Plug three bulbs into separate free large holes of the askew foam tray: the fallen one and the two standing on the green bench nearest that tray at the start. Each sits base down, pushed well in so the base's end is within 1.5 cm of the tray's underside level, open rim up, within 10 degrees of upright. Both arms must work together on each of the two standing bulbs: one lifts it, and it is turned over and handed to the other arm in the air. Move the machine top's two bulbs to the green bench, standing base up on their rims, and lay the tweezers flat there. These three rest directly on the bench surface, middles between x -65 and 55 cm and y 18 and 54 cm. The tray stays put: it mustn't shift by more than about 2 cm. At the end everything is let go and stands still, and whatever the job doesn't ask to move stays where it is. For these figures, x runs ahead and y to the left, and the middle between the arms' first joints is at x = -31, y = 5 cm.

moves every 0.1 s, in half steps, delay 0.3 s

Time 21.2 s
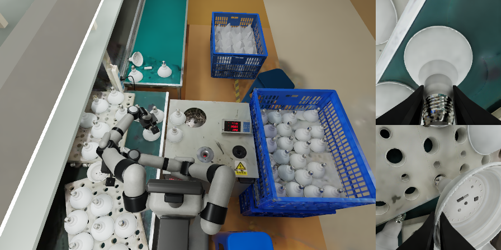C559 R393789343455589493411454493005e506753336 L443803422499600499417499444031e413722346

R498522498
R500512498
R500510498
R500510498
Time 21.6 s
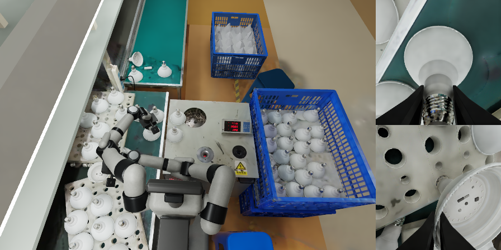C559 R393793343455589493411454493006e506753335 L443803423500600500417500444031e413722346

R498514498
R498514498
R500514498
R500510498
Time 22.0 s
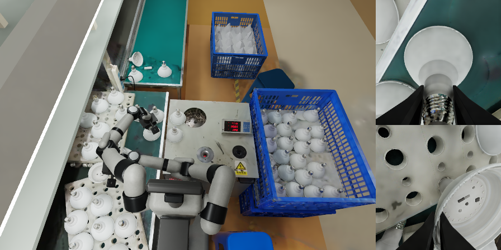C559 R393795343455589493411454493006e506754335 L443803423500600500417500444031e413722346

R500510498
R500510498
R500510498
R500510498
R500510498
R500510498
R500506500
hold
